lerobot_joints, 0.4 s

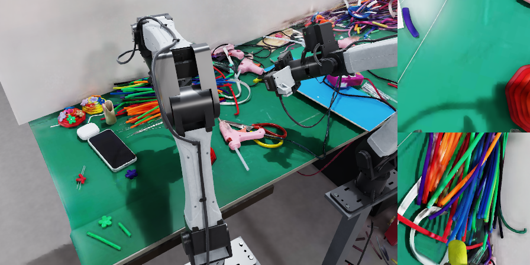R joints -1 74 38 0 -31 -102, 359 -146 144, 70 51 -50, 49 17 86, 7. L joints -11 112 101 -71 19 61, 387 100 140, 7 -34 -94, -96 -28 2, 41. Camera -327 428 756, 64 -35 -68, -48 -88 -1
{"right_j1.pos": -0.6, "right_j2.pos": 74.2, "right_j3.pos": 38.1, "right_j4.pos": 0.3, "right_j5.pos": -31.3, "right_j6.pos": -101.7, "right_grip.pos": 8, "left_j1.pos": -11.2, "left_j2.pos": 112.2, "left_j3.pos": 101.2, "left_j4.pos": -70.8, "left_j5.pos": 18.5, "left_j6.pos": 61.2, "left_grip.pos": 42}

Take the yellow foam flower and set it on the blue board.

{"right_j1.pos": -8.3, "right_j2.pos": 78.7, "right_j3.pos": 44.4, "right_j4.pos": -5.0, "right_j5.pos": -25.2, "right_j6.pos": -103.3, "right_grip.pos": 1, "left_j1.pos": -14.1, "left_j2.pos": 117.1, "left_j3.pos": 102.6, "left_j4.pos": -67.8, "left_j5.pos": 12.4, "left_j6.pos": 44.1, "left_grip.pos": 32}
